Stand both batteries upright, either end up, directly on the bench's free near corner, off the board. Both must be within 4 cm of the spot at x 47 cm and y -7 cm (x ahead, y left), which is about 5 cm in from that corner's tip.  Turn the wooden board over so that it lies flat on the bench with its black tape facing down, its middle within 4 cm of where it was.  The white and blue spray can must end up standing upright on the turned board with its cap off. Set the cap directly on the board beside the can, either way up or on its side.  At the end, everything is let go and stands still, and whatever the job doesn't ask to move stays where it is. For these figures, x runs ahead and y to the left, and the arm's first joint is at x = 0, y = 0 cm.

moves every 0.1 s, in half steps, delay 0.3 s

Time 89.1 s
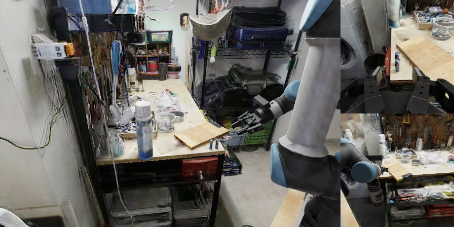C525 R571612444414550494493501600053

R516502565452504506500
R515506577442504506500
R515514585436502506500
R511522588430502504500
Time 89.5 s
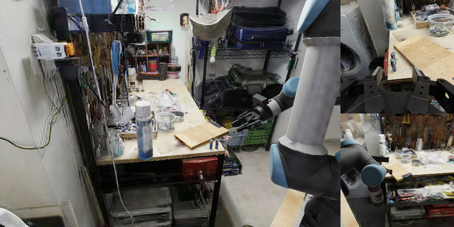C525 R574612452412546487495520598053

R507530590426500501500
R501536588422500499500
R497542584422498497500
R493548576422496495500
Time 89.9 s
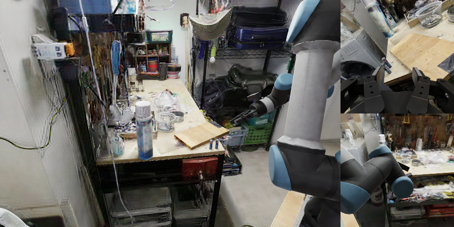C525 R576615468411534471496558581053

R490552568424494495500
R486554558430492494500
R482552545436492494500
R483548535444492494500
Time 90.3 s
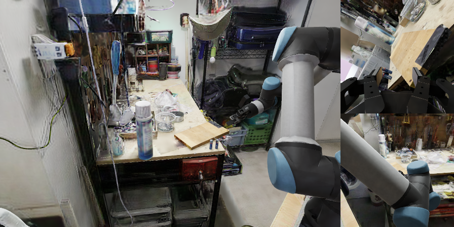C525 R576623483412518456496590544053

R483542525454494494500
R487532518466494495500
R490522508478496497500
R496512502490498500500
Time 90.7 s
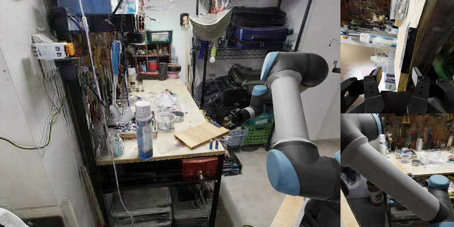C525 R573631490415504448499600509053

R496506498
hold
hold
hold
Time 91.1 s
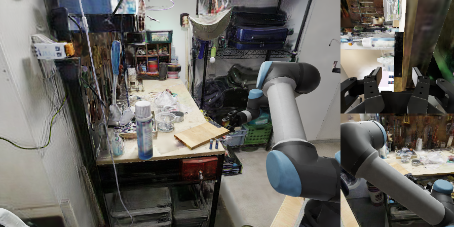C525 R572634492416500446500600500053

hold
R490502494
R484502489
R480500485
R482498487
R482496489
R484496493
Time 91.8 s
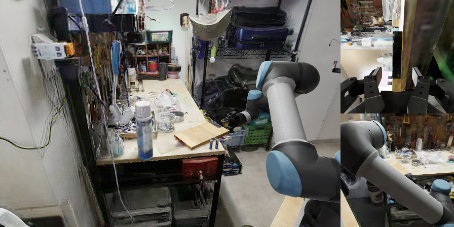C525 R570635490416499446500600500053

R486494496
R488494496
R490494494
R490494494
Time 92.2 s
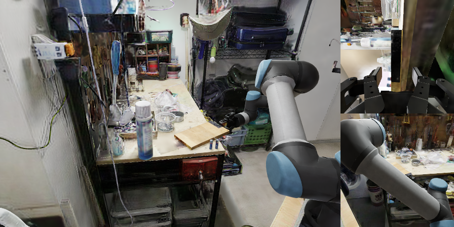C525 R567635488416499446500600499053

R490494496
R490494498
R492494498
R492494496
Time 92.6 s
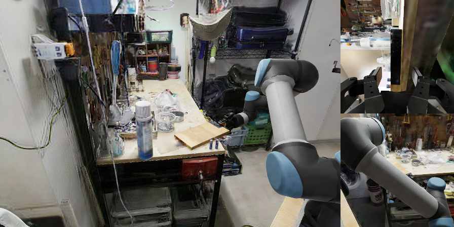C525 R565635487416499446500600499053

R494494498
R494494498
R494494500
R494494498
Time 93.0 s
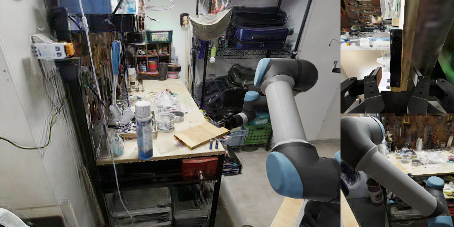C525 R564635486416499446500600499053

R494496498
R496496498
R494494500
R494494500
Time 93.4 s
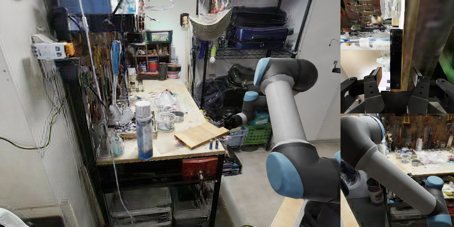C525 R563635485416499446500600499053

R494494498
R496494498
R496494498
R496494500
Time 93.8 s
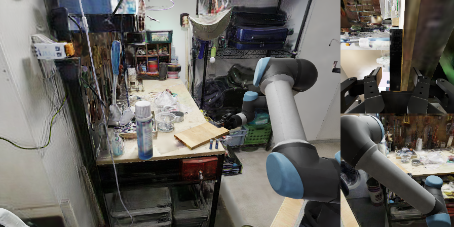C525 R562635485416499446500600499053

R496494500
R498494502
R498494502
hold
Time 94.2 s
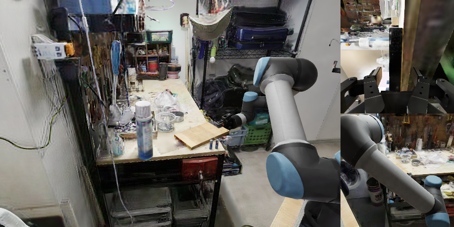C525 R562635484416499446500600499053

hold
hold
hold
hold
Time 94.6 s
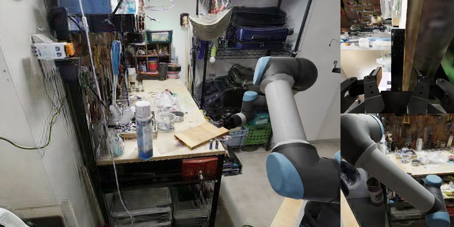C525 R561634485416500446500600500053

R500500500500500500460
R500500500500500500460
R500500500500500500460
R500500500500500500465
R500500500500500500480
R500500500500500500482
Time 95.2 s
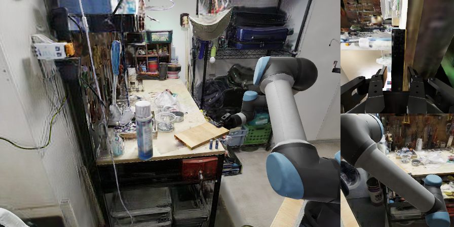C525 R561634485416500446500600500020

R500500500500500500482
R500500500500500500482
hold
hold
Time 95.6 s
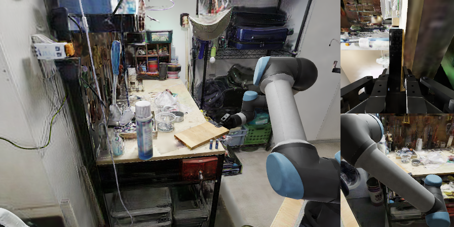C525 R561634485416500446500600500018

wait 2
R500494500
R500490500
R500482500514500508490
R500478498527500517490
R500474498537500523490
R500474498537500523490
R500474500537500525490
R500474500537502525490
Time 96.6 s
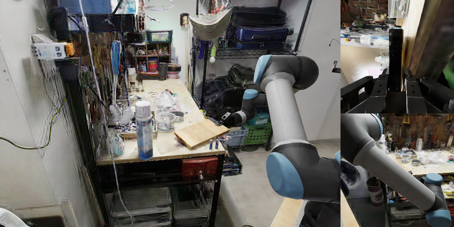C525 R561630485416500446491599514018

R500476500537502525490
R502478500537502523490
R502480500537500523490
R502480500537502523490
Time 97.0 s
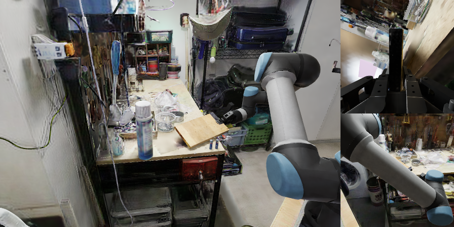C525 R561626485415500447477590537018

R502480500537502523490
R502480500537502523490
R504484500537502523490
R504486500539502523490
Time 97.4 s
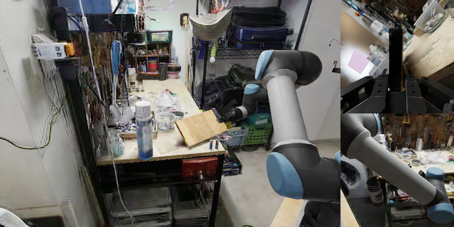C525 R561622485415500447465575557018

R504488500539502523490
R502488500539502523490
R504492500537502523490
R504492500537502523490
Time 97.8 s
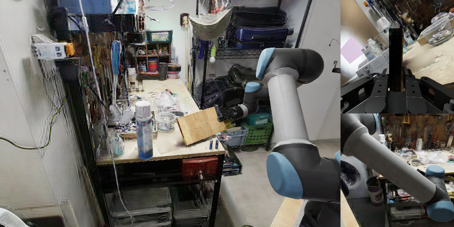C525 R561620485415501448456552573018

R504494502537502523490
R504496502537502523490
R504498502539502523490
R504500500539502523490
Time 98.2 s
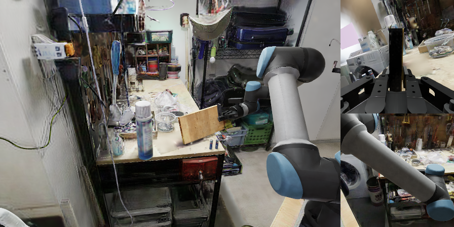C525 R561618485414500449451527583018

R504500500539502523490
R504500500537502523490
R504500502537502523490
R504500502537502523490
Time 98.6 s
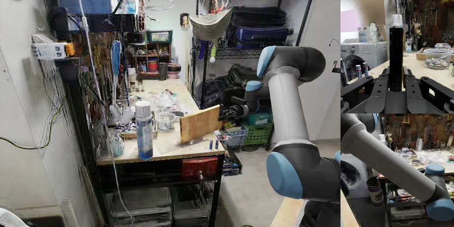C525 R561618485414500449449498586018

R504504502539502521490
R504506500539502521490
R504508500539502521490
R504508500537502523490
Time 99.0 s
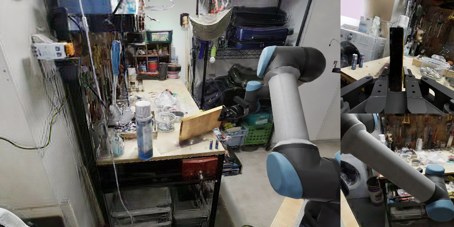C525 R561618485413500450452470583018

R504512502537502523490
R504516500537502523490
R504518502539502521490
R504520500539502521490
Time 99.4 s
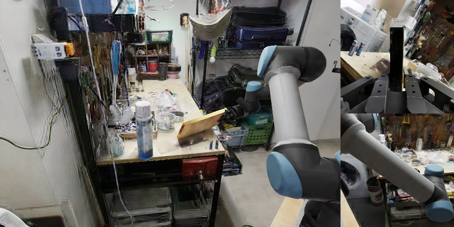C525 R561619485413500451459444572018

R504522500537500521490
R504524500537500523490
R504526500537500523490
R502528500537500523490
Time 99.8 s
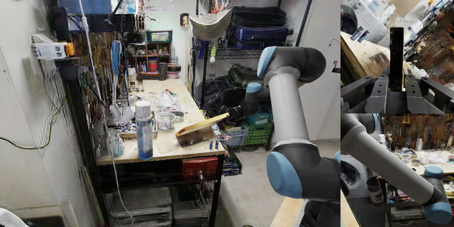C525 R561622485413501451468423555018

R502520500524500515490
R502520500520500513490
R502520498520500511490
R502522498526500515490
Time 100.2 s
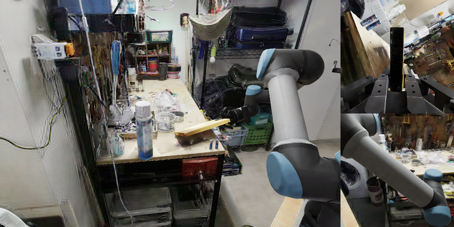C525 R561625485413500451480409536018

R502520498522500513490
R502520498520500513490
R502520498518500511490
R502518498516500511490
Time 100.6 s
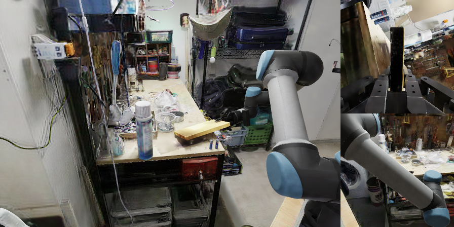C525 R561627485413500451487404523018

R502514498510500506490
R502514498508500506490
R502514498508500506490
R502514498510500506490
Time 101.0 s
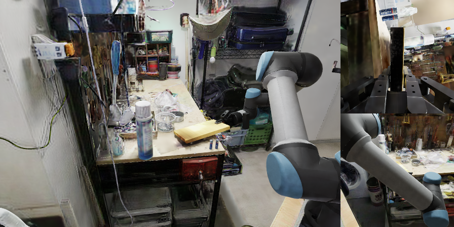C525 R561629485413500451493401512018

R502512498510500506490
R502512500508500506490
R502510500508500506490
R502512498506500504490
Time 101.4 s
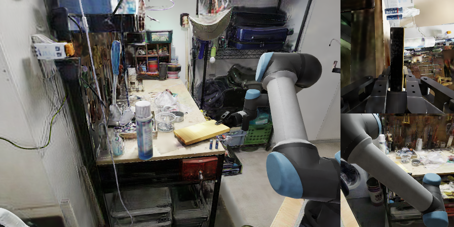C525 R561631485413501451496400506018

R502512498508500504490
R502510498
R502510498
R502510498
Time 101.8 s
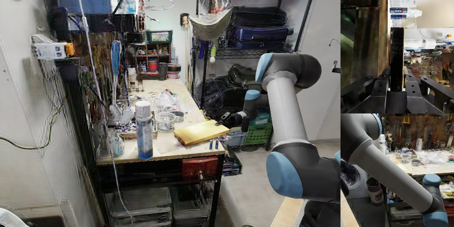C525 R561632485413500451499400501018

R502512498
R502512498
R502512498
R502512498
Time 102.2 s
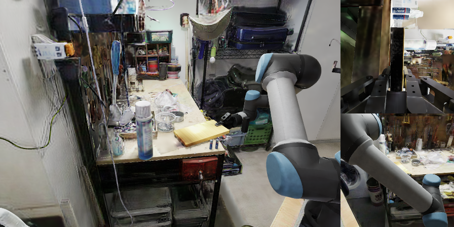C525 R561633485413501451500400499018

R502510498
R502508498
R502506498
R502506498
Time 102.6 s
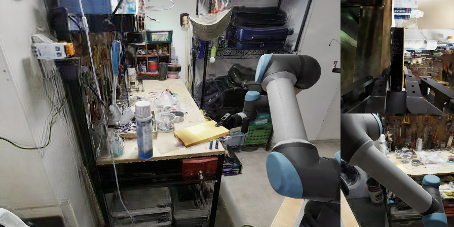C525 R561633485413501451500400499018

R502506498
R502504500
hold
hold
hold
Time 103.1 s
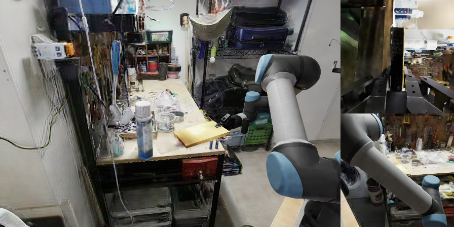C525 R562634485413500451500400500018

hold
R500500500500500500531
R500500500500500500531
R500500500500500500531
R500500500500500500521
R500500500500500500509
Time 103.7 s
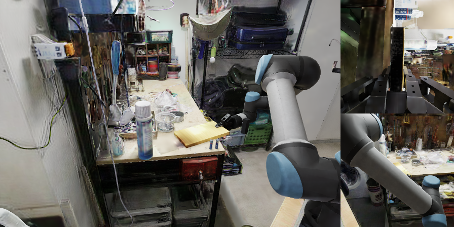C525 R562634485413500451500400500028

hold
hold
hold
hold
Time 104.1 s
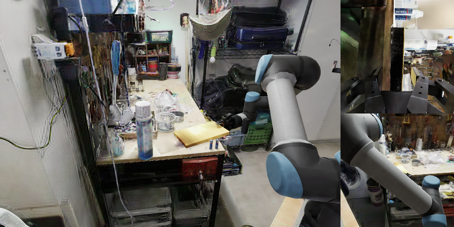C525 R562634485413500451500400500049

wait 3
R512498504
R522498509
R530496513
R530496513
R530494513
R532496513
R526496513
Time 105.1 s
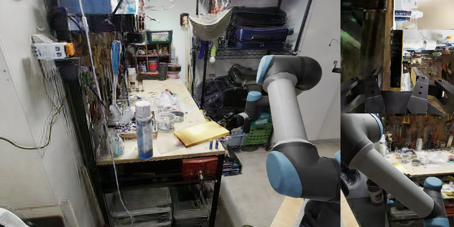C525 R566634487413500451500400500049

R516498509467500483500
R506498502433500464500
R500500500400500445500
R500500500394500440500
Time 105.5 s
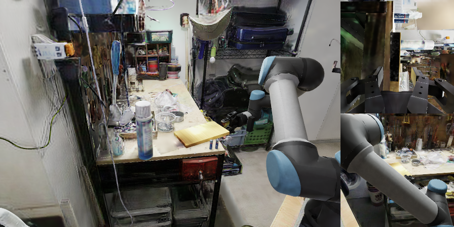C525 R571633489413500451498400503049

R500498500388500436500
R500498500388500436500
R500498500386500436500
R500496502388500436500
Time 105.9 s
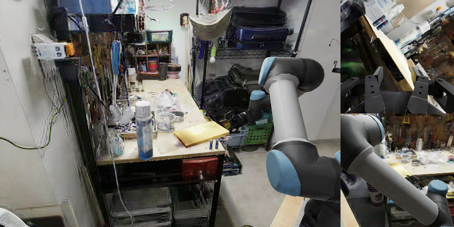C525 R571633489413500451465430562049

R494494500436506446500
R490494500486508453500
R488490498521508459500
R488490500521506459500
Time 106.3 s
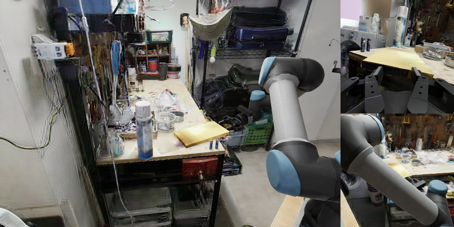C525 R571634489413502451451500587049

R480490493513504472500
R472492489506502488500
R467492485
R467492485
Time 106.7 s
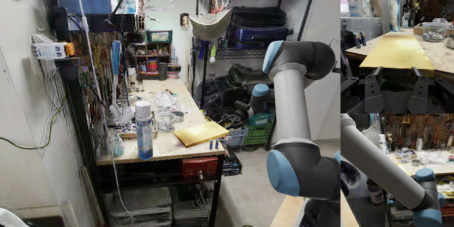C525 R569633488415529457455500589049

R467492485
R467494483
R468494485
R468494485
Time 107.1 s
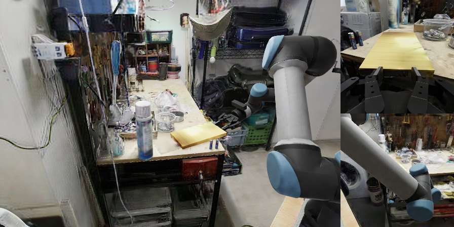C525 R564633486414529457455500589049

R468492487
R465492485
R465492485
R465494483
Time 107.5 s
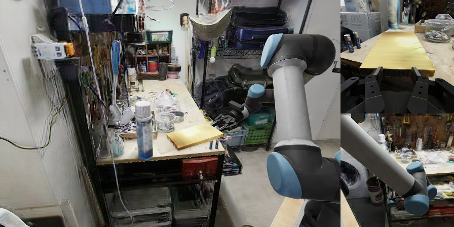C525 R559633483414529457455500589049

R467494483
R468492485
R468492487
R468492485
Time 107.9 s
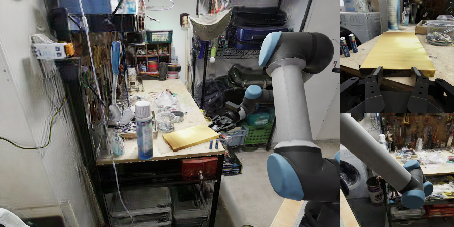C525 R553633480414529457455500589049

R467494485
R467492483
R467492485
R467492483
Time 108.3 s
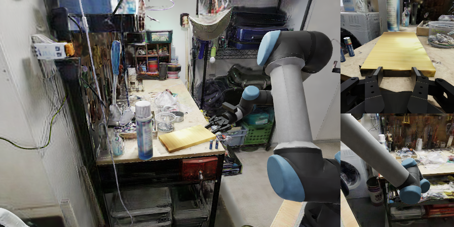C525 R548633478414529457455500589049

R468494485
R474494489
R482494493
R492482498500500500536
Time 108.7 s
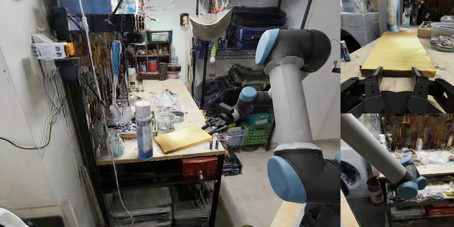C525 R543633475414529457455500589049

R498470500500500500536
R508438504500500500534
R516416509500500500521
R514434508502500500509
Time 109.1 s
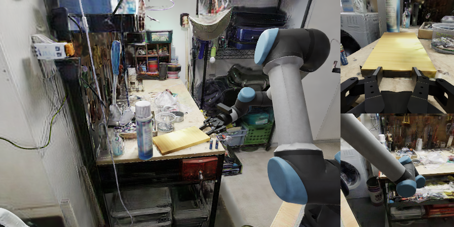C525 R542631474414529457455501589064

R506468504
R500494502
R500494500
R500494500
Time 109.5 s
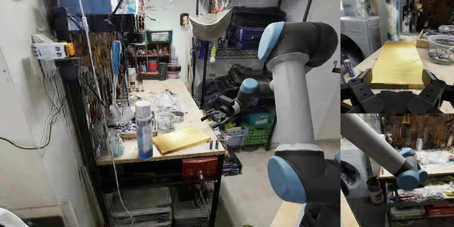C525 R544622475414529457455500589085

R500494500
R500496500
hold
hold
hold
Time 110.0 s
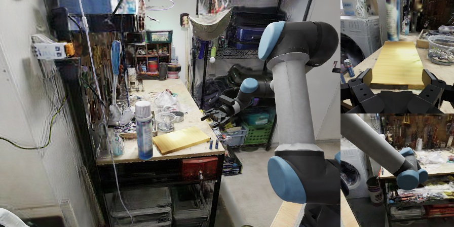C525 R544621475414529457455500589085

R480494495500498500500
R429478482498490502500
R357454457498482504500
R296434427498474504500
R264422394498470504500
R260416370496468506500
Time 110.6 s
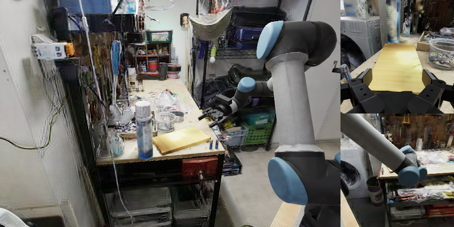C525 R533617472416528453451500587085

R281418356494470506500
R324432366496474504500
R387454406498484502500
R448478454500492502500
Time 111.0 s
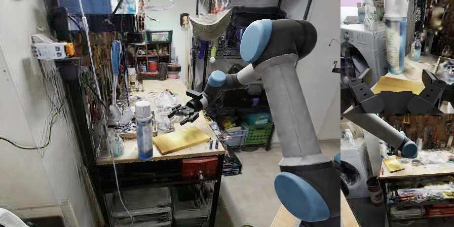C525 R491603451426524437435500576085

R484492487
R496498498
hold
hold
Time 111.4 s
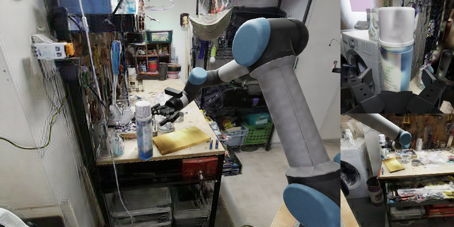C525 R477597439431523432430500571085

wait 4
R492502492
R486502486
R483502481
R485500483
R487498484
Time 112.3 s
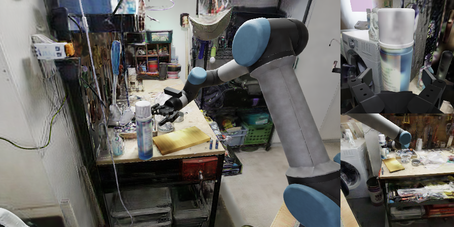C525 R476597438431523431430500571085

R489498484
R490498488
R490498488
R492496490
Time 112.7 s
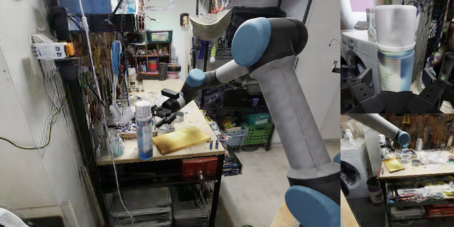C525 R473598435431522431430500571085

R492496488
R492496490
R492498490
R494498492
